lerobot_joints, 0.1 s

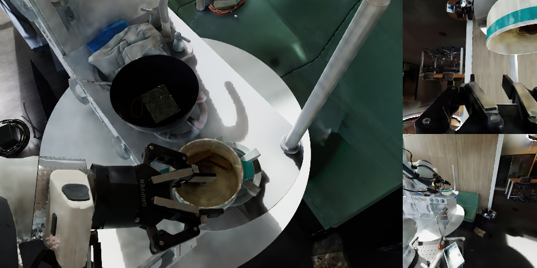R joints -1 -17 -3 -139 -89 147 106, 582 -110 387, 66 -58 -48, 65 76 -2, 48. Camera 487 -178 805, 34 30 -89, 64 -77 -1
{"j1.pos": -0.9, "j2.pos": -16.7, "j3.pos": -2.9, "j4.pos": -138.9, "j5.pos": -88.7, "j6.pos": 146.9, "j7.pos": 105.6, "grip.pos": 55}

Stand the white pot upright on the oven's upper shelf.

{"j1.pos": -1.4, "j2.pos": -19.8, "j3.pos": -2.8, "j4.pos": -142.9, "j5.pos": -95.7, "j6.pos": 149.7, "j7.pos": 111.5, "grip.pos": 55}
